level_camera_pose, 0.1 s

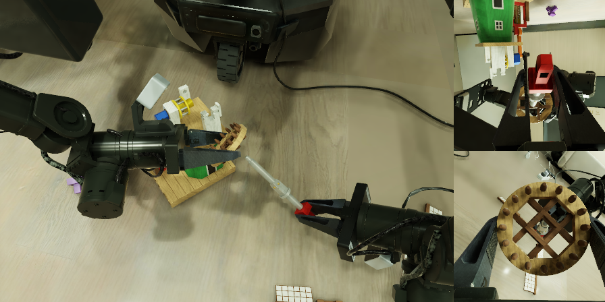R -1 389 282, 100 -1 3, 2 -58 -82, 75. L 124 469 214, -80 45 41, -46 0 -89, 20. Camera 642, 0 82 58, 100 0 0
R500597321600499503502442418075 L531617304420545541454500411020

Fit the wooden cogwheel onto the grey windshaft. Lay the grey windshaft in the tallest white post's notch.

R500597320600498504502442419035 L531617304420545541455500411000
